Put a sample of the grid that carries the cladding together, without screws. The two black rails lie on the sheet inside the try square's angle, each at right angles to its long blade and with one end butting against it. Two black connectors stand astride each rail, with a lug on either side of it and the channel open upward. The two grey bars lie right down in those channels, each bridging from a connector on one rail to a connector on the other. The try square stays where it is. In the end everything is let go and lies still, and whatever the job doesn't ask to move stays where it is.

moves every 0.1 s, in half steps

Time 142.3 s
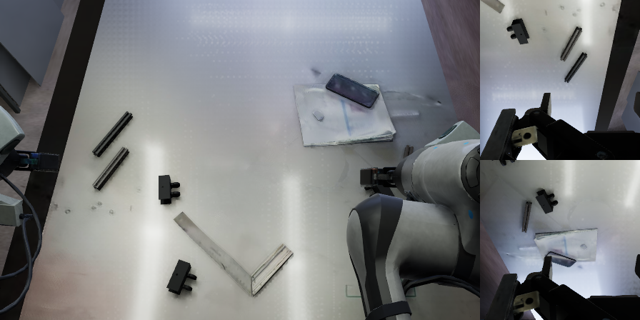C559 R571679349505588548400503504088e549639201 L400681359505587549400501507088e405639208

R502508496496502500462 L501506508498502500462
R505516491494504503462 L500514516498502502462
R512540479484510506463 L500534538492506503463
R519560470477518510480 L500550562490508505479
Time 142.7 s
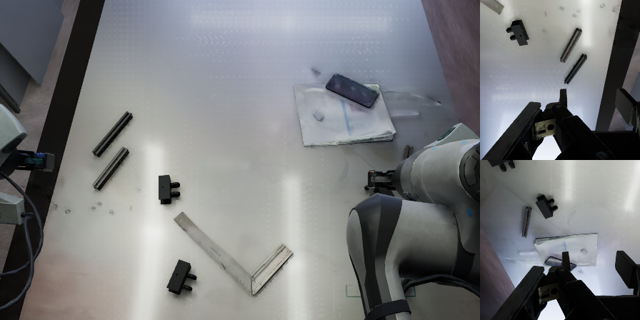C559 R571681348505589545400503505053e549638201 L400682360505588548400501507056e405638209

R530590455465528516500 L501578594485514508494
R537612444456534519500 L500598621479518510500
R542632435448540523500 L498614643475522511500
R543644429444544526500 L496620657471524513500
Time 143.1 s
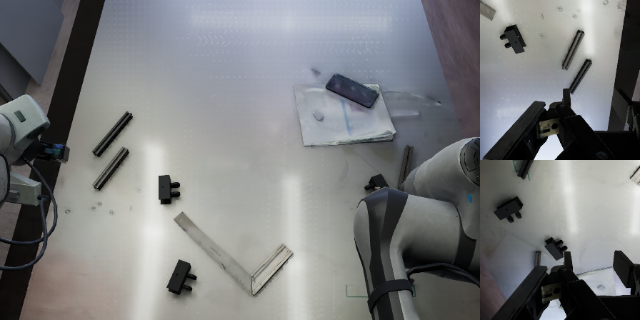C559 R576699339502597523402497521049e546633207 L401697374505591540401499515050e403623230

R545650427441548528500 L493624668469524513500
R543652427439548528500 L491626672469526513500
R543652427439548530500 L491624674471526513500
R543654427437548531500 L495624671473526511500
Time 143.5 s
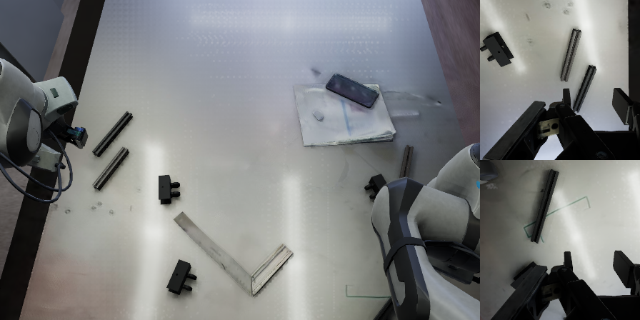C559 R582719328493600498409494541049e546623220 L400714392503596527403496525050e402612263

R541650431441546530500 L499622671475524509500
R540646438443544530500 L499622671475524507500
R536636456452540525500 L501620667475524507500
R533630469458534520500 L500618661472524505500
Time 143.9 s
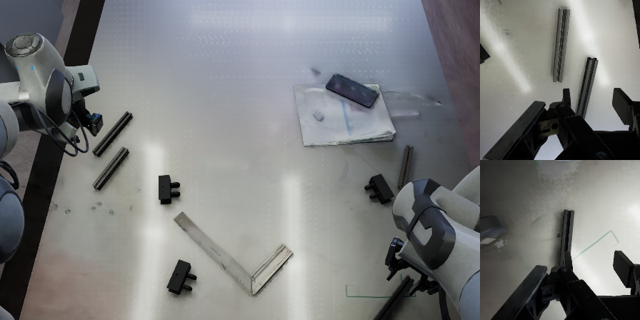C559 R587744315474592472421496562049e555613249 L399735417500599513407496537050e408619301

R526614483469526515500 L502616642476522502500
R519600492477518510500 L505616628478520500500
R514576501489510507500 L504608598484516500500
R509556507496506504500 L504598576488512497500
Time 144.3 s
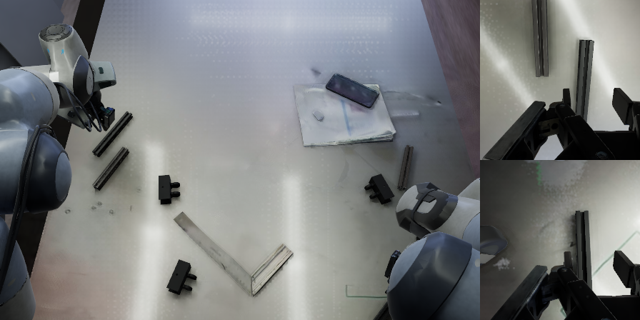C559 R590758312467587463427501568049e563613271 L399751432498600503411497545050e412632324

R505536510 L503574548493508495500
R501524510 L505554528495506494500
R499512510 L506532516497504494500
R499506510 L507518509499502494500
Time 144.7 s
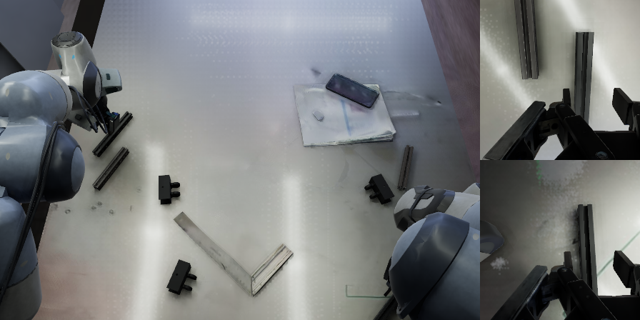C559 R591763312466586462428502569049e565614277 L399764437497600499412498547050e412641333

R499502510 L507506509501502494500
R499502510 L507502509501502494500
R499500510 L507498509501502494500
R499500508 L507498509501502494500
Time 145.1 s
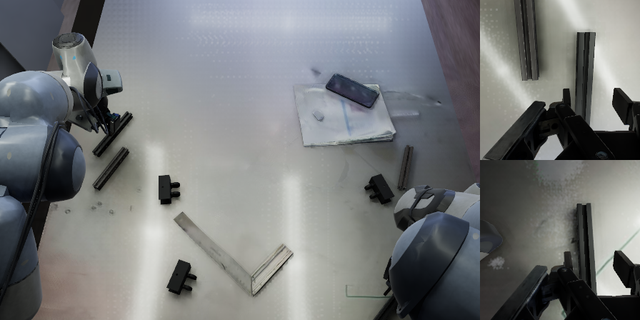C559 R591763312466586463428501569049e565614277 L399765436497600499412498547050e412642333

R499500506 L507498509501502494500
R500500504 L507498509501502494500
L505498508
L503500506
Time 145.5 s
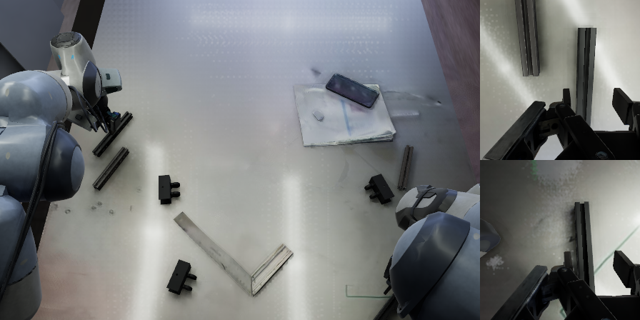C559 R591763313465587464428500570049e565614277 L400764438500600500412500547050e411642333

hold
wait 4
L500500498
L500502500
L500508500
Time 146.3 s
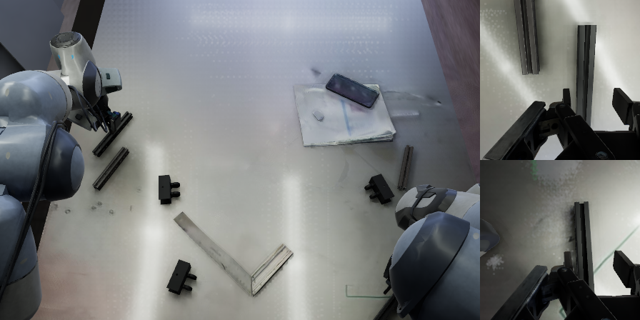C559 R590763313465587464428500569049e565614277 L400765438500600500412500548050e411642334

L500514500
L500520500
L500524500
L500528502
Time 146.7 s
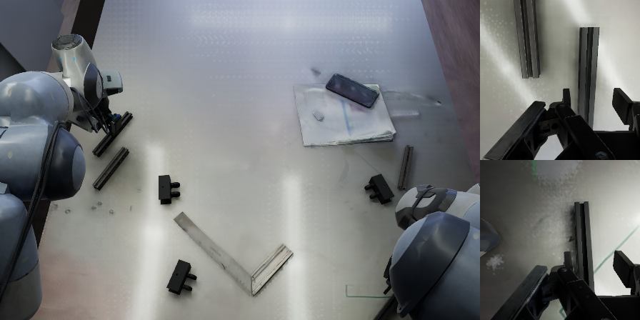C559 R591764313465587464428500570049e565614277 L400767437500600499412501548050e411643334

L501528506
L499530508
L499530510
L499528508
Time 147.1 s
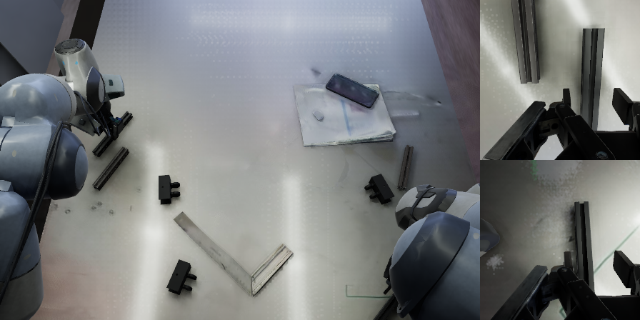C559 R591763313465587464428500570049e565614277 L400771437500600498412501548050e411646336

L499526508
L499522508
L499518508
L499514508
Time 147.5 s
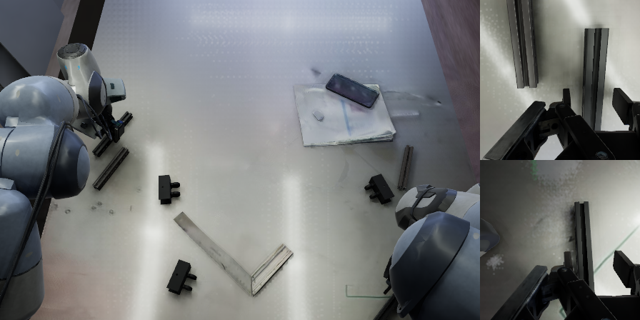C559 R591763313465587464428500570049e565614277 L401774437500600498412501548050e411647337

L499512506
L499508506
L499506506
L499504506
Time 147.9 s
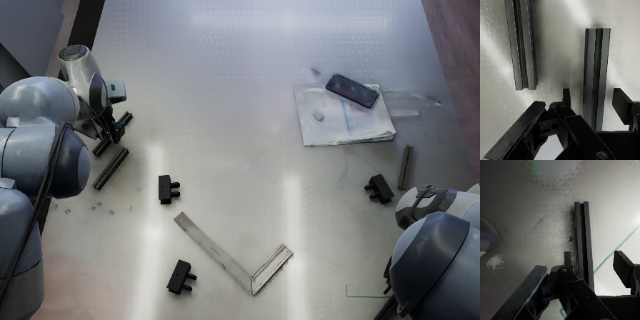C559 R591763313465587464428500570049e565614277 L400775437500600498412501548050e411648338

L499502506
L498502504
hold
hold
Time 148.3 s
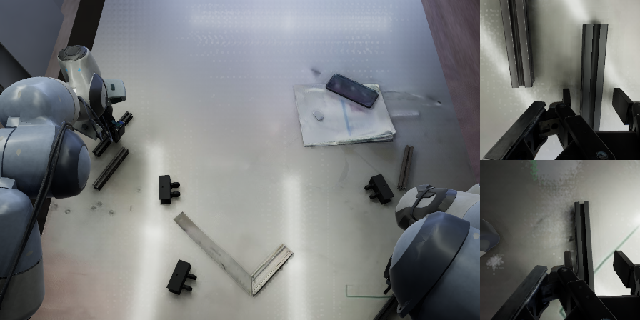C559 R591763313465587464428500570049e565614277 L400776438500600500412500548050e411648338

hold
hold
hold
L500500496500502500460
L500500496500502500460
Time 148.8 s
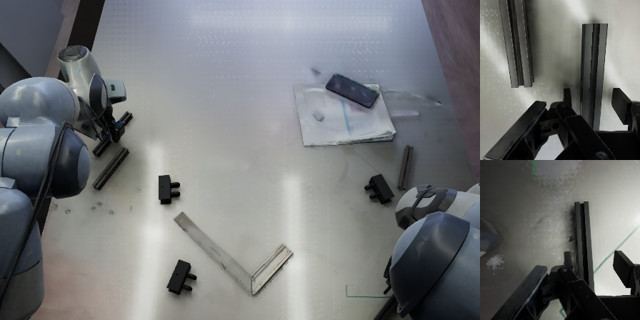C559 R591763313465587464428500570049e565614277 L400776438500600500412500548041e411648338

L500500496500500500460
L500500498500500500467
L500498498500500500480
L500498498500500500480
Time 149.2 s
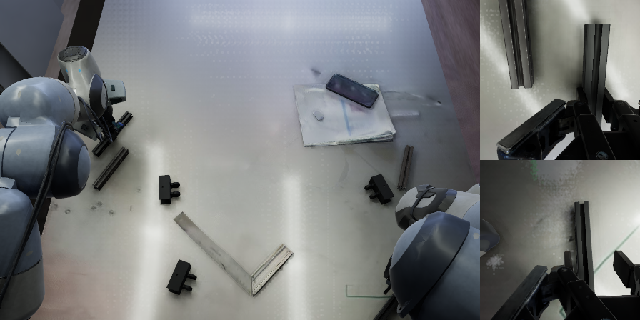C559 R591763313465587464428500570049e565614277 L400776438500600500412500548020e411648338

L500498498500500500480
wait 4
L500492498
L500486498
L500466498
L500446498
L503416494
L509394487
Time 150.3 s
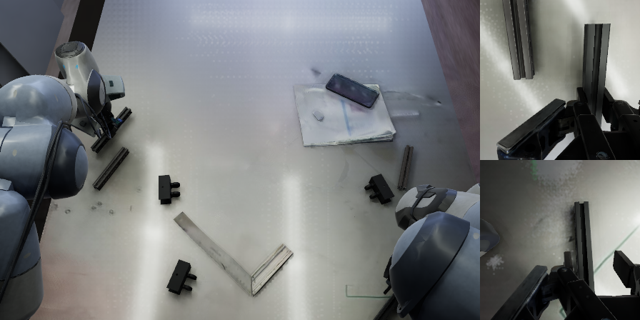C559 R591763313465587464428500570049e565614277 L401770439501600502412500548020e411645336

L525386471496502502490
L542386456496504502490
L572406432494506505490
L594424414495508507490
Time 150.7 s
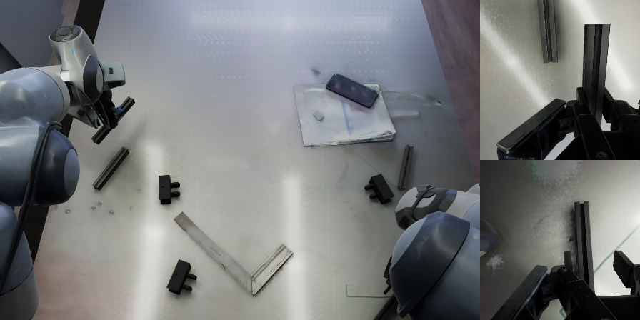C559 R591763313465587464428500570049e565614277 L408756436503600502414502551020e412636328

L616450396495510509490
L631468384495510509490
L637480382497508508490
L635486384501508508490
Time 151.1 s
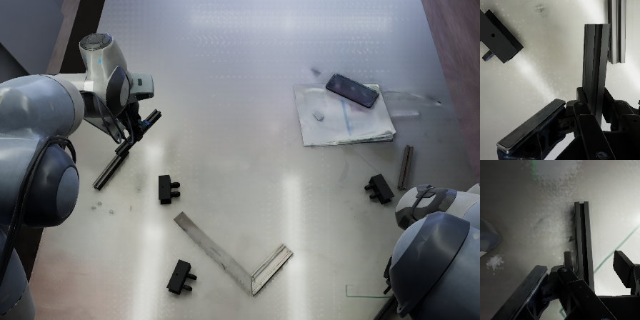C559 R591763313465587464428500570049e565614277 L430752420504600499418504557020e417628318

L631488388503508510490
L630486390503510510490
L630484392503510508490
L630484396505508508490
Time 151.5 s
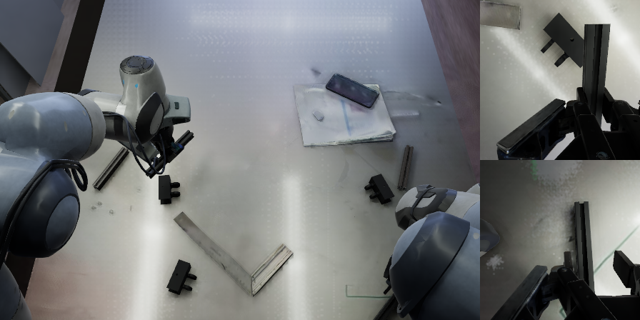C559 R591763313465587464428500570049e565614277 L453752403503600498422504562020e422623309

L629484401505508508490
L627486405505508508490
L614498416505508508490
L603510427505506508490
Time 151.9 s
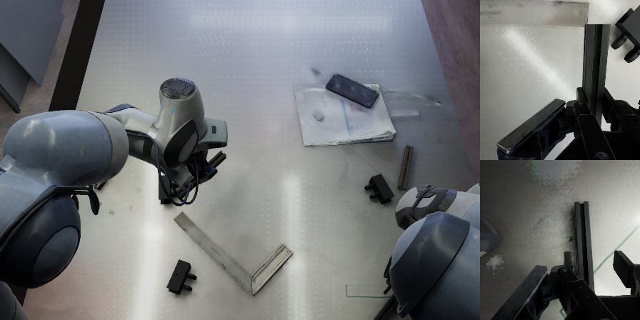C559 R591763313465587464428500570049e565614277 L474753387503600497426504567020e425621303

L577532448507504507490
L557548464507502507490
L531562487505500506490
L514572503505498506490
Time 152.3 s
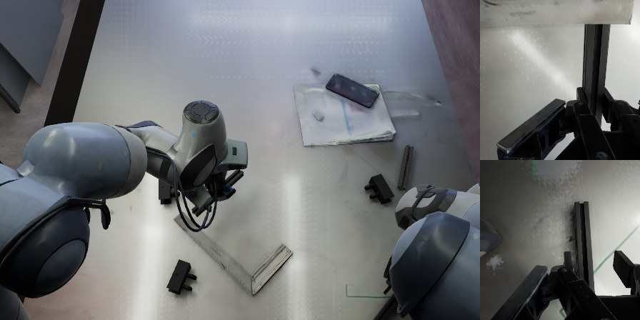C559 R591763313465587464428500570049e565614277 L483759378502600498428503570020e429621303

L506572516505496506490
L502566520505496506490
L504552520505496506490
L504538520505496506490
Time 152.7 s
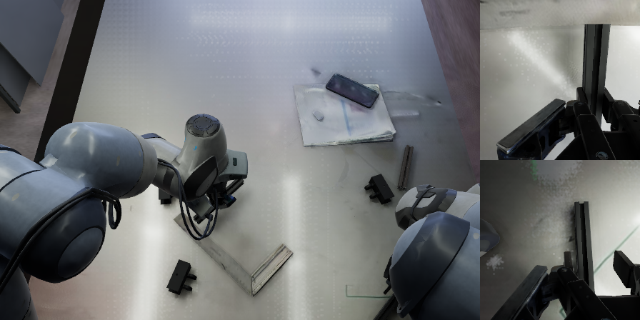C559 R591763313465587464428500570049e565614277 L483768378502600498428503570020e432625307

L504522522505496506490
L504510522505496506490
L504504522505496506490
L504500522505496506490
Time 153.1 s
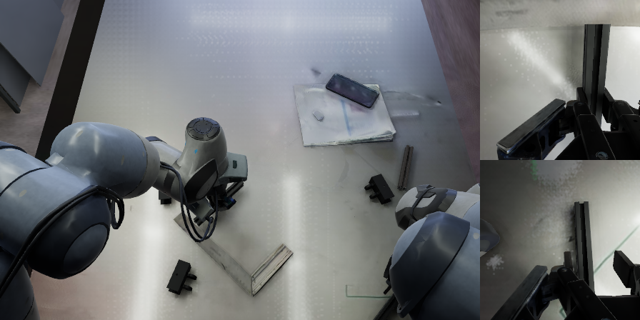C559 R591763313465587464428500570049e565614277 L483770378502600498428503569020e432626309

L504500522505496506490
L504500524505496506490
L504500522505496506490
L506500521503496506490
L504502516
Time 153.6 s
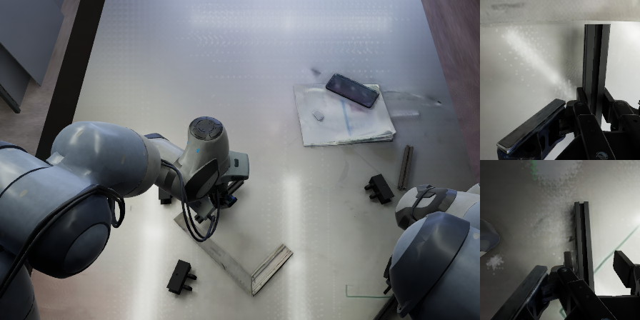C559 R591763313465587464428500570049e565614277 L483770380501600500427501569020e433626309

L503504510
L498504502
L498502498
L498498496
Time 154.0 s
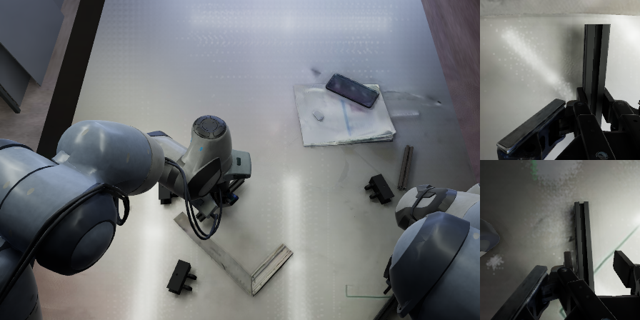C559 R591763313465587464428500570049e565614277 L484771381500600500427500568020e434627310

L498496496
L498496496
L498496496
L498496498
L498496498
L498496498
L498496498
L498500498
L498502500
L498508500
L498512500502500498490
L498516500
L498520500
L498524500
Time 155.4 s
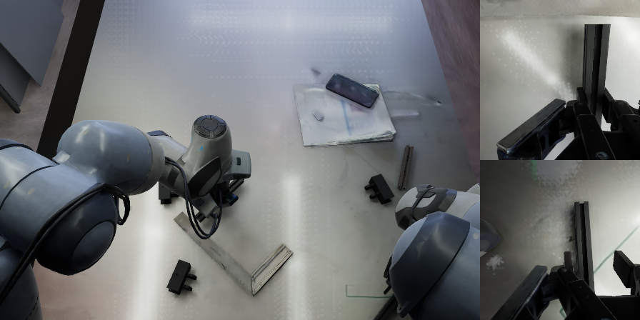C559 R591763313465587464428500570049e565614277 L484771381499600499427500568020e434627310

L500526500
L500528502
L500526502
L500524502
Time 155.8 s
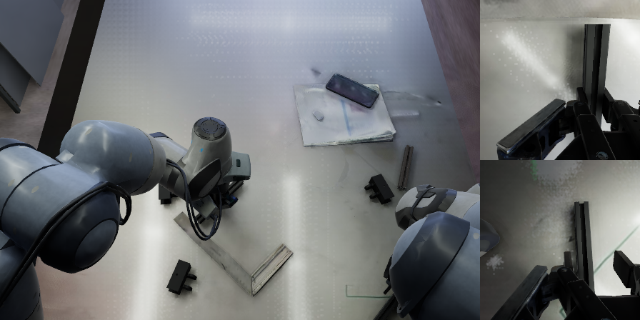C559 R591763313465587464428500570049e565614277 L483773380499600499427500568020e434628311

L500522502
L500518502
L498516500
L498514500
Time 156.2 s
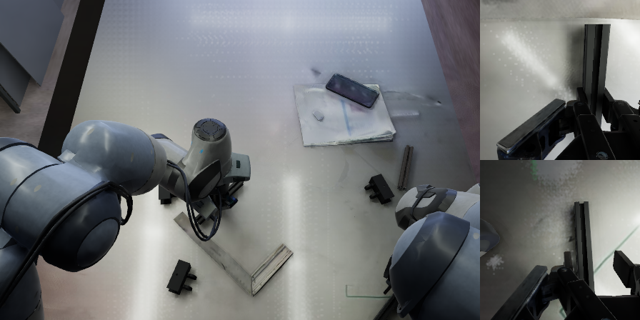C559 R591763313465587464428500570049e565614277 L483774380499600499427500568020e435629312

L498514500
L498514500
L498512500
L498512498
L498508498
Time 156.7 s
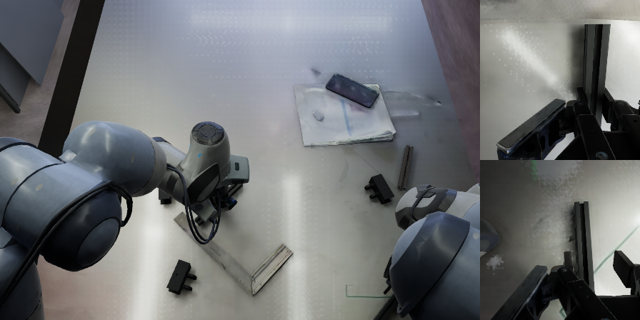C559 R591763313465587464428500570049e565614277 L483775380500600500427500568020e435629312

L498504500
hold
hold
hold
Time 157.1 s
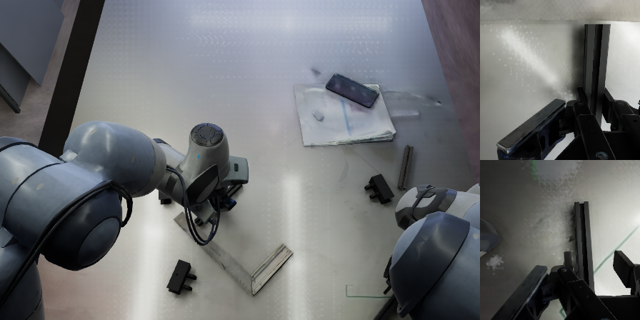C559 R591763313465587464428500570049e565614277 L482776380500600500426500568020e435629312

hold
hold
hold
R500502500 L502498500500502500520
R502504502 L502498500500502500520
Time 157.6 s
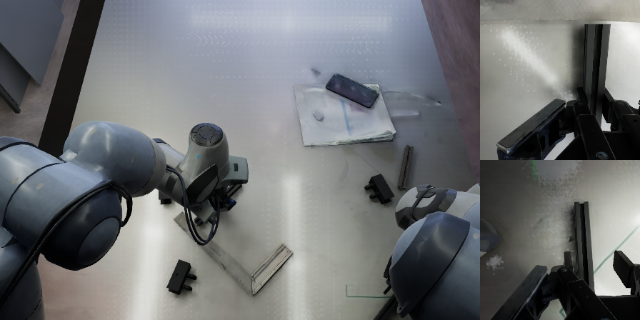C559 R590763313465587464428500570049e565614277 L482776380500600500426500568024e435629312

R502510500500498500500 L502498500500502500520
R500516498 L502498500500502500512
R500522496
R498528496
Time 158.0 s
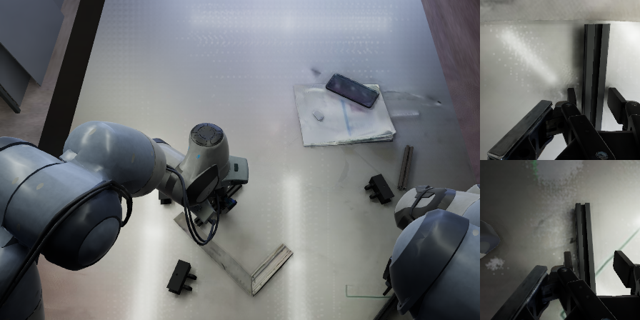C559 R590765312465586463428500570049e565614278 L482776380500600500427500568040e435629312

R498532498 L502492500
R496536498 L500486500
R492536497 L500468500
R490538497 L498452500
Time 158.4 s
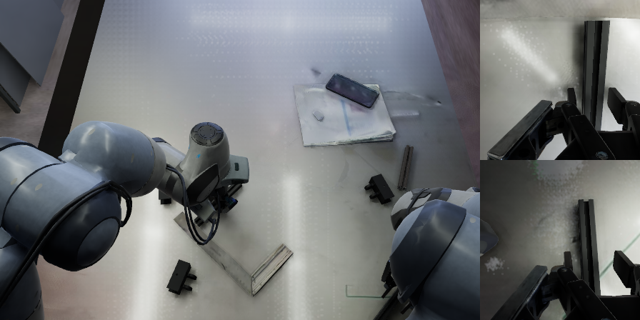C559 R590768312466586462428502569049e566615282 L483775380501600501427500568040e434628311

R489536495506498501500 L496426502
R489534495506498501500 L494406503
R489528495506498501500 L493394527496504496500
R489524495 L493392551495508492500
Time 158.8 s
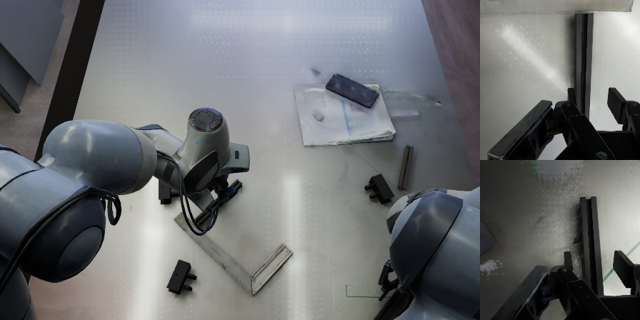C559 R590772311466586462428502569049e567617285 L483762384501600502428499570040e431624307

R492520497 L493408587492514485540
R492518497506500501500 L495428613492518479540
R492514499506500501500 L495458631491524471540
R492512499 L496482641493530467534
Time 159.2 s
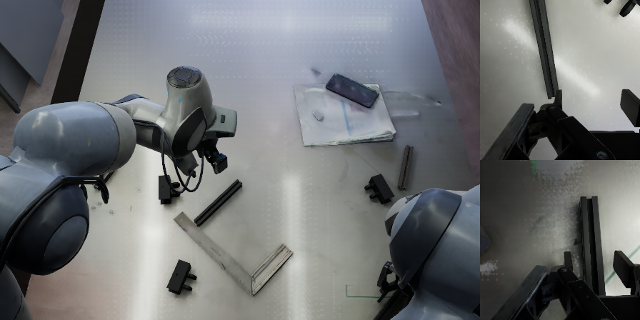C559 R589773311466586462428502569049e568617286 L479749401510599502437505578071e425624309

R494510499506498501500 L493506627494532462522
R494510501506498501500 L489518612496534460511
R494510501506498501500 L482522578500534458500
R494510501 L475516553504534457500
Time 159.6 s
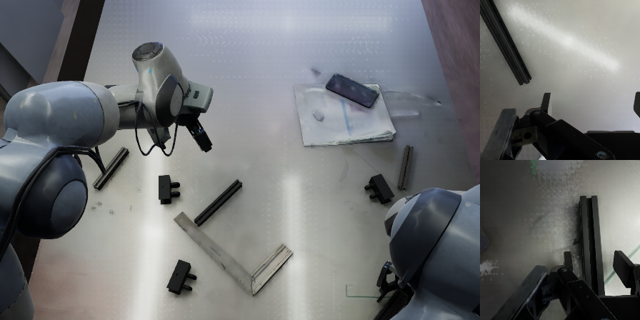C559 R589774311466586463428501569049e568617287 L474749416525597501452512587088e421629318

R496508498 L465510514508532457500
R496504498 L454502485512532459500
L440500444516530458500
L427500411520528460500
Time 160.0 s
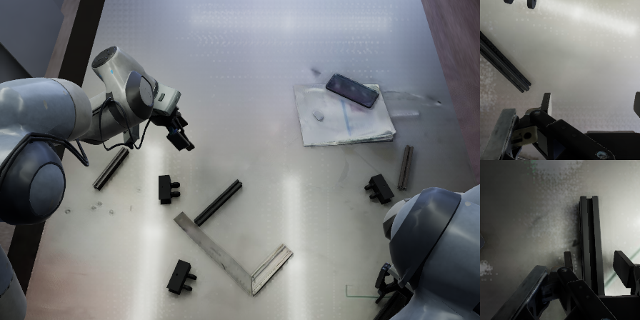C559 R588775310465587464427500569049e568617287 L465751419544590500472513595088e412630321

L417502380522524464500
L413504360525520469500
L424518363522514476500
L437530372518510482500
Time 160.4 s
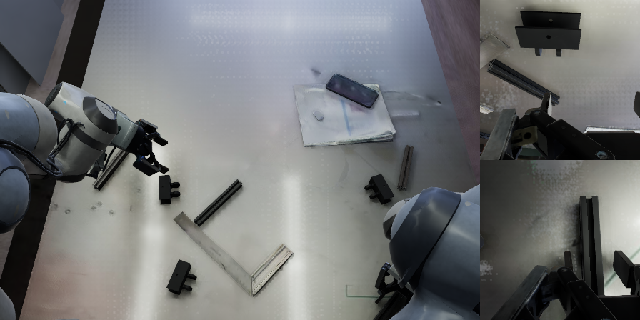C559 R588775310465587464427500569049e568617287 L450754402560580504488504599088e404624312

L464540403511506487500
L485546433507502489500
L502544464503498492500
L511544485503496494500
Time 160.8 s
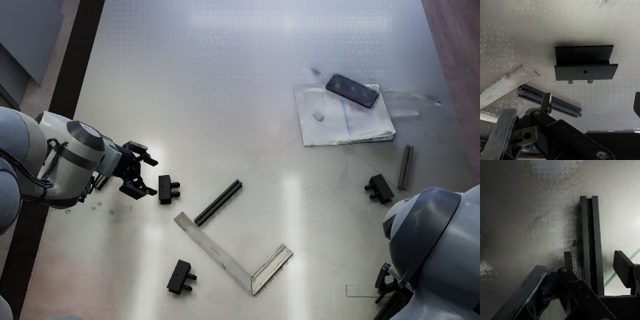C559 R588775310465587464427500569049e568617287 L444760392562578504493500600088e402622310

L514540499501494494500
L514536503499494494500
L515528505499494494500
L513518509499494494500
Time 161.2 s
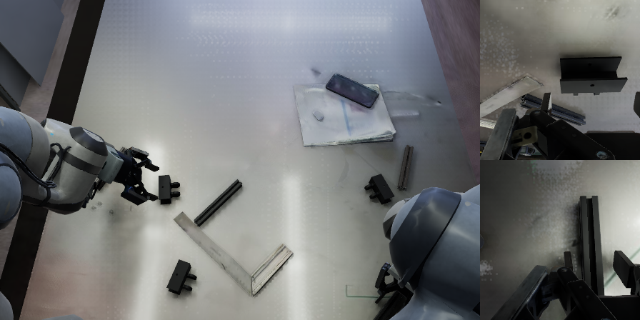C559 R588775310465587464427500569049e568617287 L444764390562578504493500600088e401624312

L513510511501494494500
L513506513501494494500
L513504513501492494500
L513504513501492494500
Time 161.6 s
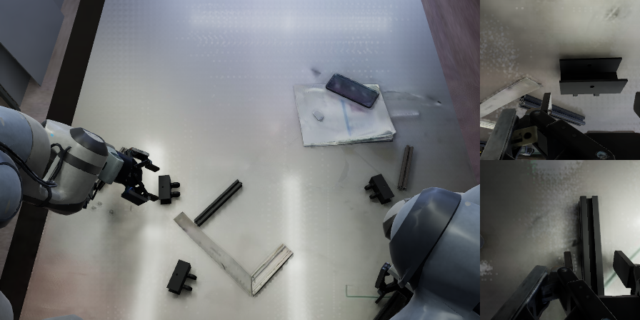C559 R588775310465587464427500569049e568617287 L445765390563578505492500600088e401624313

L511506511502494496500
L509506507
L504504504
L502502502
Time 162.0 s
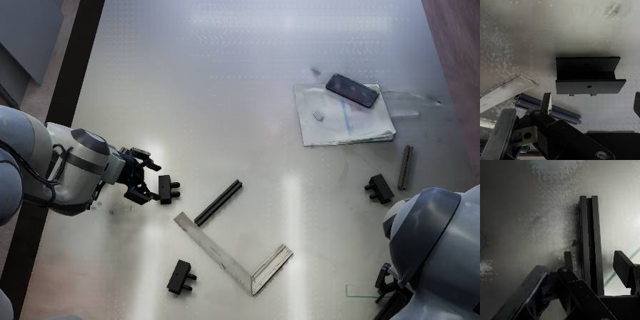C559 R588775311466587464427499569049e568617287 L446766391564576506490500600088e401625314

hold
hold
hold
hold
R500500498498500500460
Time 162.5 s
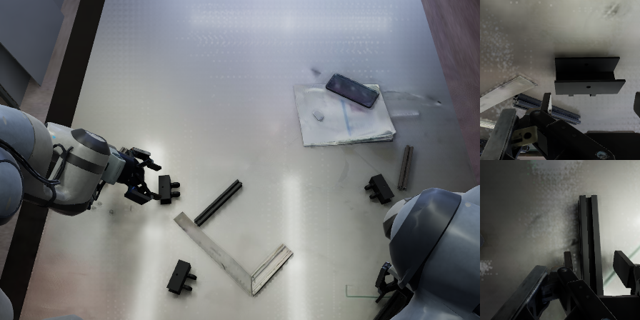C559 R588775311466587464427499569049e568617286 L446766392564576507490500600088e401625314

R500500498498500500460
R500500498498500500460
R500500498498500500468
R500500498498500500479
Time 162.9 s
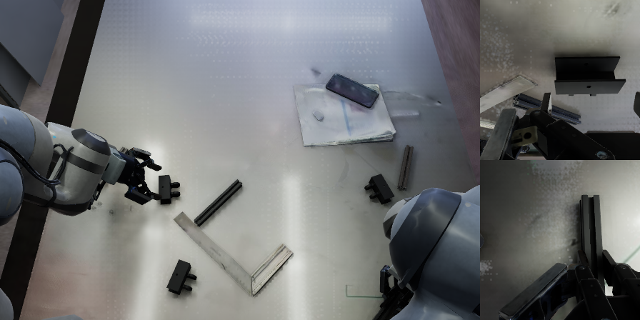C559 R588775311466587464427499569020e568617286 L446766392564576507490500600088e401625314

R500500498498500500479
R500500498500500500479
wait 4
R502494500
R502488500
R502470500
R502452500
R500424502
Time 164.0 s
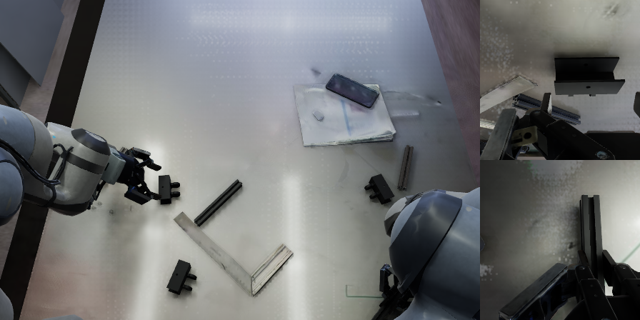C559 R587772311464586464427499569020e567616283 L446766392564577507490500600088e401625314

R500402502
R483394510
R468392519505500493490
R437410534505500489490
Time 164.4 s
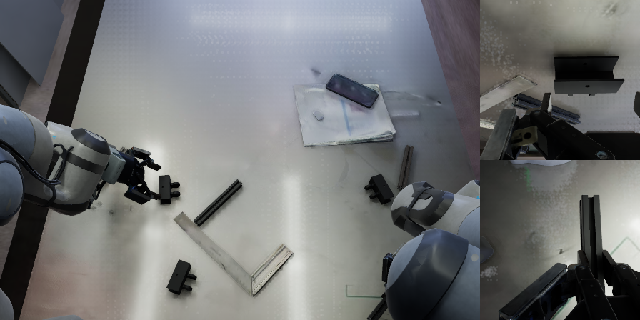C559 R585757314464586464428499570020e562613271 L446766392564577507490499600088e401625314

R410430547507498487490
R377458561507496487490
R354478571507498491490
R343492578505498493490
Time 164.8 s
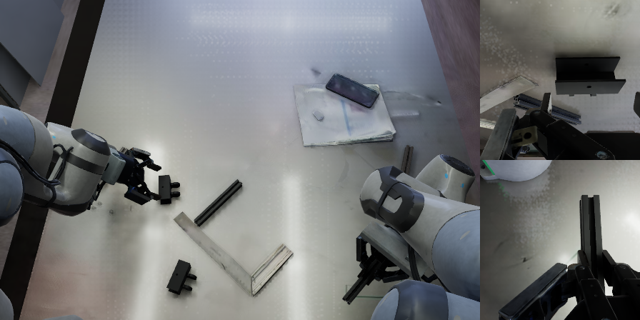C559 R571750322468589466428501569020e557612261 L446766392564577507490500600088e401625314

R344502584506500495490
R346508588506500497490
R351508593
R351510599
